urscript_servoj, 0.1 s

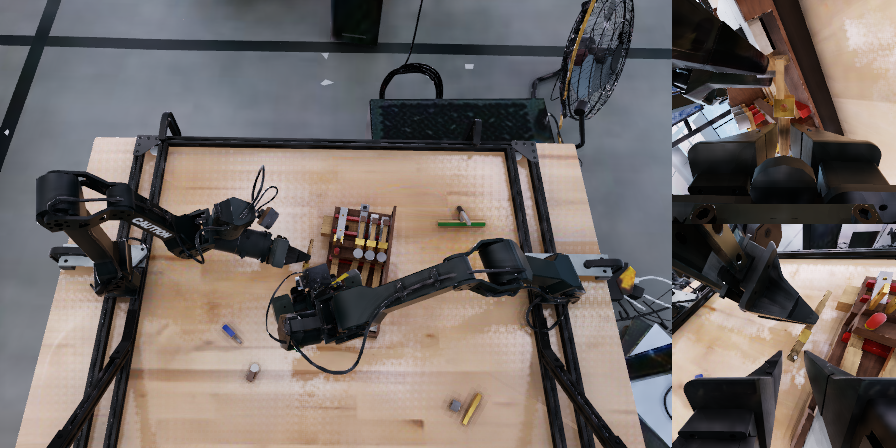R joints 16 136 108 -45 46 77, -9 65 75, 65 38 -65, 40 -91 -13, 23. L joints 15 95 23 47 17 -56, 45 71 80, -6 -92 -40, 46 33 -83, 8. Camera -321 20 1040, 42 -1 -91, 1 -100 2
servoj([0.2717, 2.3685, 1.8852, -0.7784, 0.8050, 1.3418]) # right
rq_move(180) # right
servoj([0.2624, 1.6630, 0.4019, 0.8212, 0.2930, -0.9835]) # left
rq_move(228) # left

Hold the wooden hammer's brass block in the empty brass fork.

servoj([0.2715, 2.3694, 1.8852, -0.7784, 0.8049, 1.3417]) # right
rq_move(193) # right
rq_move(255) # left
